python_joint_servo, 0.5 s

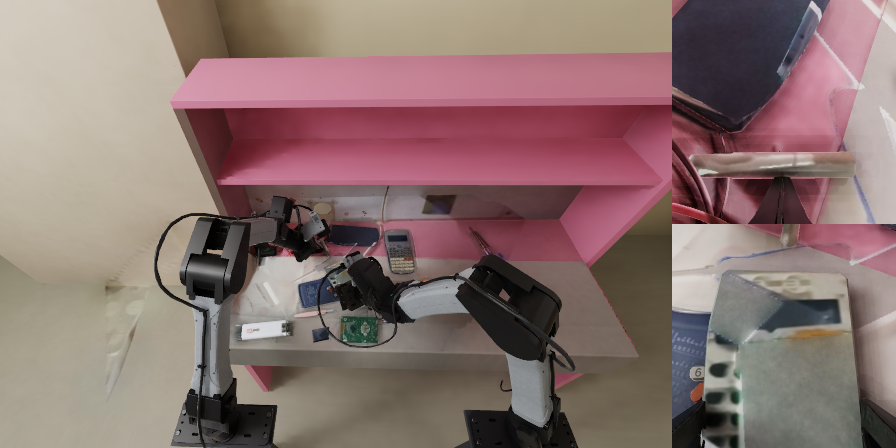R joints 50 116 58 14 11 16, 337 46 21, 60 43 -68, 52 -85 -8, 72. L joints -9 127 82 -19 35 48, 467 136 14, 27 -63 -73, -91 -41 2, 0. Camera -118 50 801, 66 4 -75, 3 -100 -2
right.servo_j([0.878, 2.022, 1.010, 0.250, 0.188, 0.287])
right.gripper.move(0.072)
left.servo_j([-0.156, 2.220, 1.434, -0.324, 0.616, 0.835])
left.gripper.move(0.000)

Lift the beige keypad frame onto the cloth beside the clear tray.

right.servo_j([0.691, 2.011, 1.098, 0.208, -0.054, 0.000])
right.gripper.move(0.068)
